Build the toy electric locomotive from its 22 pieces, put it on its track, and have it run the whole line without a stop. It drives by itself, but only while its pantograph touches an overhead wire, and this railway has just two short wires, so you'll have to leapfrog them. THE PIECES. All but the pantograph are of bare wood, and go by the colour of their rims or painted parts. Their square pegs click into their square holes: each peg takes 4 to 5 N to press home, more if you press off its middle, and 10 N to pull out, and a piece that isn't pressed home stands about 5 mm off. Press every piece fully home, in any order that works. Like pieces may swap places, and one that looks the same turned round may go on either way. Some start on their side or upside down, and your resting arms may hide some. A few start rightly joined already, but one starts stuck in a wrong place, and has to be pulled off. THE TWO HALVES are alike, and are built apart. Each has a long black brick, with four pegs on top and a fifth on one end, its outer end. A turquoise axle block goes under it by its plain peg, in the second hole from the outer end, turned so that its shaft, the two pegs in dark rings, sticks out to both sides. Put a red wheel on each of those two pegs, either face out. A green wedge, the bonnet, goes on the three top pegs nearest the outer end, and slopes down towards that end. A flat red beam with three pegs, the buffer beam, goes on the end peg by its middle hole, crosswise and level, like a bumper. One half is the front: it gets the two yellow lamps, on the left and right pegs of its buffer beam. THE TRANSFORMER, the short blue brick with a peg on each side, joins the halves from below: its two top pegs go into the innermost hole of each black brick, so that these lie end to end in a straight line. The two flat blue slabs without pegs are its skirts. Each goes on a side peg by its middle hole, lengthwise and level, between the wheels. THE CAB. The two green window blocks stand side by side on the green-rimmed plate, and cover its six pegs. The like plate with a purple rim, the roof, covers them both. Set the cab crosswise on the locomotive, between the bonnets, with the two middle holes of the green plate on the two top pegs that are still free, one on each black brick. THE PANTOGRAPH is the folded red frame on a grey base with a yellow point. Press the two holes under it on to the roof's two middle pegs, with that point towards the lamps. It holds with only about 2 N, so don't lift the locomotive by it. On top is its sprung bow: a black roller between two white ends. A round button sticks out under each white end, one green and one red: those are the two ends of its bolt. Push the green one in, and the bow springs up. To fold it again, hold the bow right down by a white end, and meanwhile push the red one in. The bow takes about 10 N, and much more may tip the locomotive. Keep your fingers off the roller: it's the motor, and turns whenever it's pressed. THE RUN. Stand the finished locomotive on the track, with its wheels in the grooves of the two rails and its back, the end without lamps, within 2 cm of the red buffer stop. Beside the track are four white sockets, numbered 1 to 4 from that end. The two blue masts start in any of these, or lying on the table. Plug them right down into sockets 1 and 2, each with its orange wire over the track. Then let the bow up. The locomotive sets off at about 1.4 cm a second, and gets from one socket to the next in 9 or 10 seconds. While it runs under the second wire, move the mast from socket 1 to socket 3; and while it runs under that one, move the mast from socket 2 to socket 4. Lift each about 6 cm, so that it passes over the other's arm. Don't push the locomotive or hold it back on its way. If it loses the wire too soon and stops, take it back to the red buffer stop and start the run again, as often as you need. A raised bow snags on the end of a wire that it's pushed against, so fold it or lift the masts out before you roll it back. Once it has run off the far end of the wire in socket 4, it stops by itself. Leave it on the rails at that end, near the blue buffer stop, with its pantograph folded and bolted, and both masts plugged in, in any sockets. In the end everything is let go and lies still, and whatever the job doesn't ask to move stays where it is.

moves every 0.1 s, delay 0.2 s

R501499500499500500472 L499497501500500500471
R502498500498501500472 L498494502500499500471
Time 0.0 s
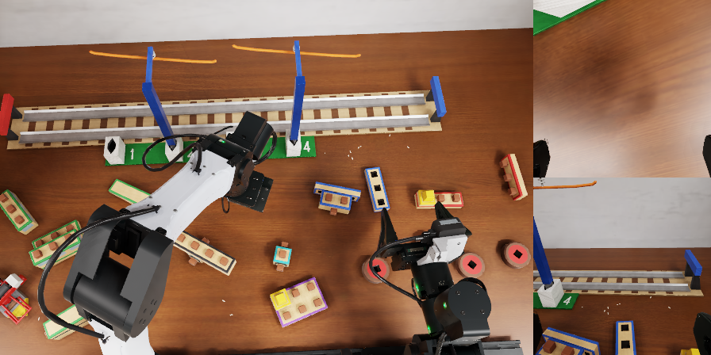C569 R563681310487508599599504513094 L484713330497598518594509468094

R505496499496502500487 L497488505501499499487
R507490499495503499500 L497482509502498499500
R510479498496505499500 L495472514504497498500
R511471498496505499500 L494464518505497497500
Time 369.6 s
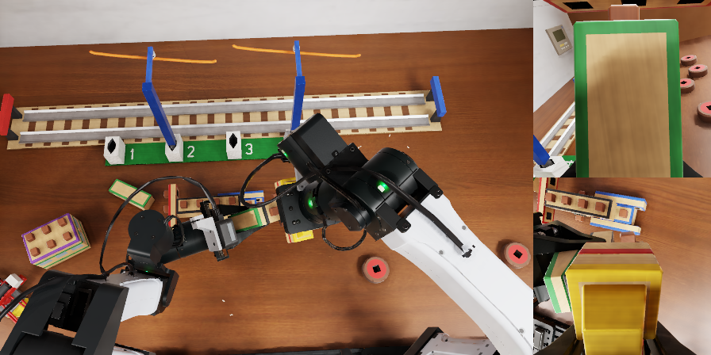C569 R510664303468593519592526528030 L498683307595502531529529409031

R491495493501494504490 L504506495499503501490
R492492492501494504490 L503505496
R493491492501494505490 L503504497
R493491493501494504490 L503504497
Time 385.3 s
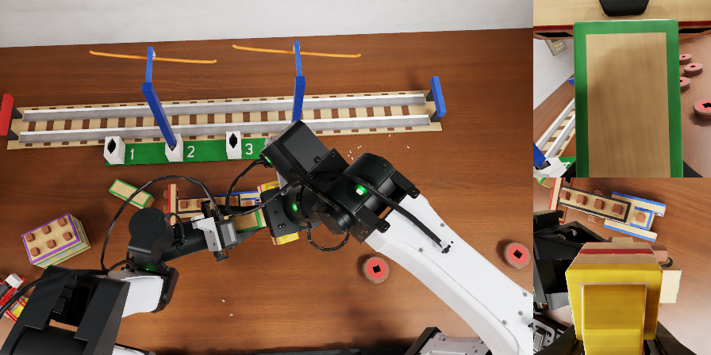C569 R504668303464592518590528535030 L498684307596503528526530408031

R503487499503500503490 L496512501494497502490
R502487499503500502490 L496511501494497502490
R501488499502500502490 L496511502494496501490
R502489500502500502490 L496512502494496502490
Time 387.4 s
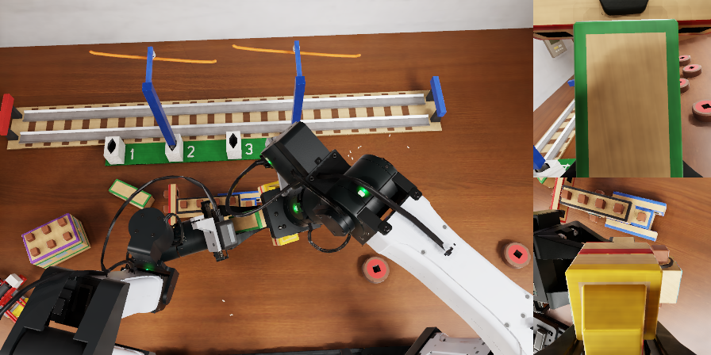C569 R504667303464591519590528535030 L498683306596502527525530408031

R502489501503500502490 L496512501494496502490
R501495501501500501490 L498506501497498501490
R500501500500499500490 L500499500501500500490
R500510499498499497490 L503491497505503499490
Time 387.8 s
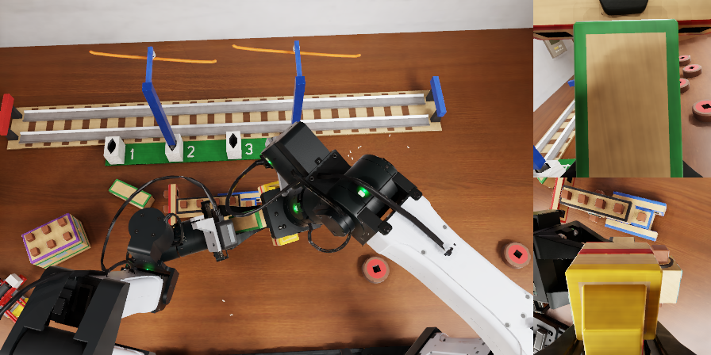C569 R504667303464591519590528534030 L498683306596502527525530408031

R500519498495499495490 L506483494508506498490
R500523498494499494490 L507480493510507497490
R501527497494499493490 L507476492511508497490
R501531497492499492490 L508474490513509497490
R502535497491499491490 L510471489514510497490
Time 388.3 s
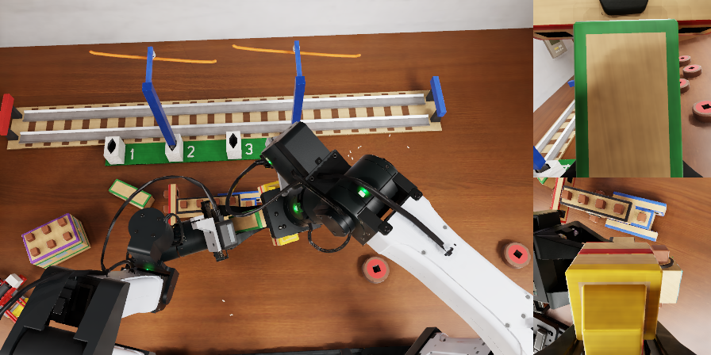C569 R504667303464591519590528534030 L498683306596502527525530408031

R502531497492499492490 L508474490512509497490
R502527498494499493490 L507478492511507498490
R501521499495500495490 L505483494508505498490
R501517499496500496490 L504486496507504498490
R501513500497500497490 L503489498505503499490
R501513500497500497490 L503490498505503499490
R501511500497499497490 L502493499504502499490
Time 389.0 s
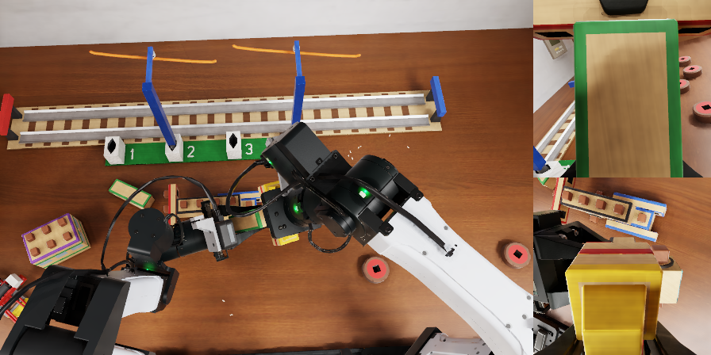C569 R504667303464591519590528534030 L498683306596502527526530408031

R500508500498499498490 L501496500502501500490
R500505500499499499490 L500498501501500500490
R500502500 L499501502500499500490
R500500500500500500490 L499502502499499500490
L499502501
L499502501
L499502501
L499502501
L499502501
L499502501
L499502501
L499502501
L499502501
L499502501
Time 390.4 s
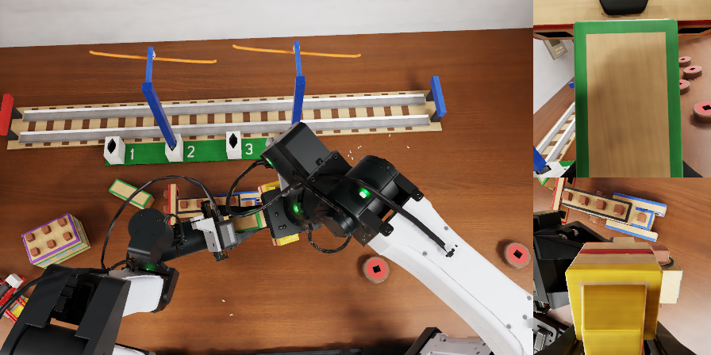C569 R504667303464591519590528535030 L499683306596501527525531408031

L499502501
L499502501
L499502501
R500502500 L500499500501500500490
R499505500499499499490 L501496498502501500490
R500514499497499497490 L504487495506504499490
R500524498495499494490 L507478491510508497490
R500528497493499493490 L509474489513509497490
R501533497492499492490 L510470487515511497490
R502535497494500492490 L510468486516511497490
R502538496496501492490 L511465485517512496490
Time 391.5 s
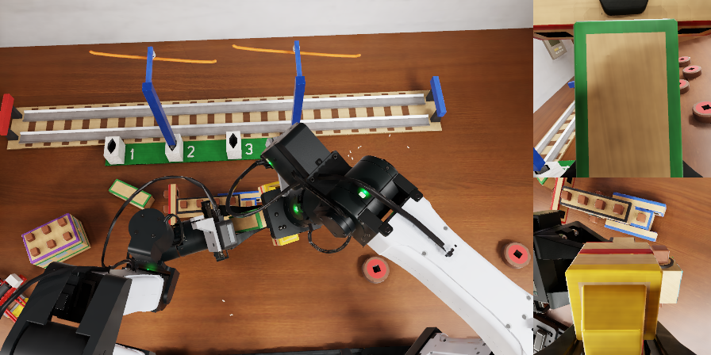C569 R504667303464591519590528534030 L499683306596501527525530408031

R502535497494500494490 L510467487515511496490
R502532498492499496490 L509470488512510496490
R502535499487498493490 L510469487513511496490
R501537497484497492490 L510466485514512496490
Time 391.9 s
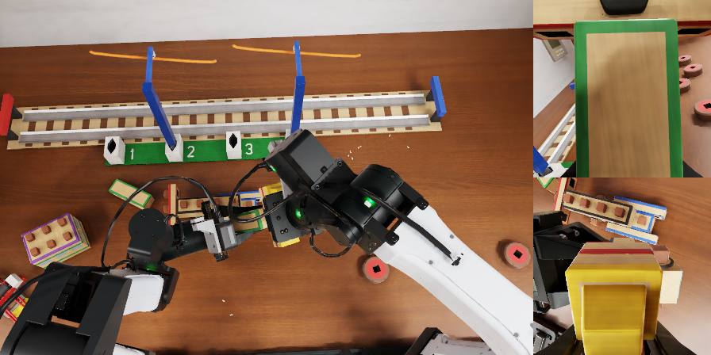C569 R504667302462590522589529535030 L499683306596501527525533409031

R500534498485497490490 L510469487512511496490
R499531498486498488490 L509471488512510497490
R499533498489499487490 L510468487515511496490
R499536498492499486490 L510465486517512496490
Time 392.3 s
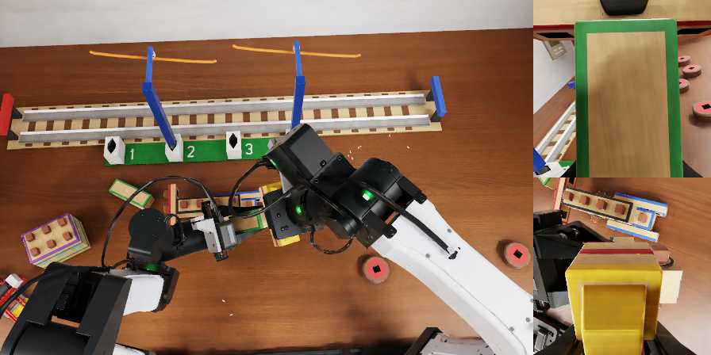C569 R505668303463591519589529535030 L499683306596502527525531408031

R500532498495500488490 L509467488516511496490
R501531498498501489490 L508470489515509497490
R502534498498501491490 L509468488516510497490
R502538498497500493490 L510466486517511497490
